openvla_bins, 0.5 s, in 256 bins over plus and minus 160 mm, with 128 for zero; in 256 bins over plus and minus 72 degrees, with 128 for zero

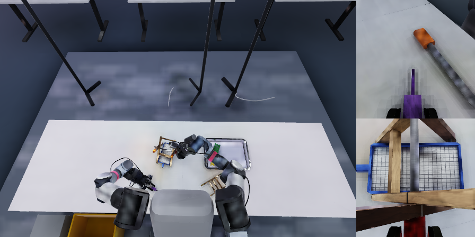R -1 249 1355, -48 35 81, 27 -82 51, 22. L -179 495 1314, 74 63 23, -49 74 -46, 17. Camera 1400, -1 -53 -85

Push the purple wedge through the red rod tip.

128 128 128 128 128 128 0 127 83 56 128 128 128 0
